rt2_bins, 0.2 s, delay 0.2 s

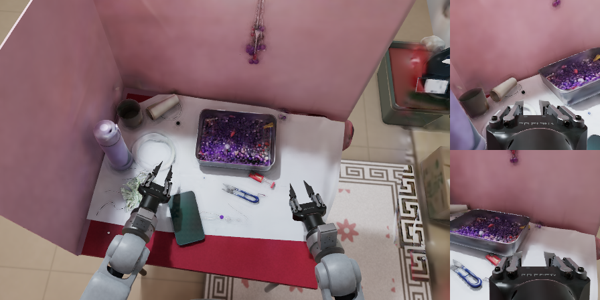R 458 -199 99, 89 23 -40, 27 -96 5, 39. L 489 189 88, 94 -15 -29, -24 -93 -28, 28. Camera 60 2 1151, 42 1 -91, 8 -100 2

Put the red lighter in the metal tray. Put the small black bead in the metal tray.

0 133 133 125 123 136 140 161 149 124 127 142 135 121 186
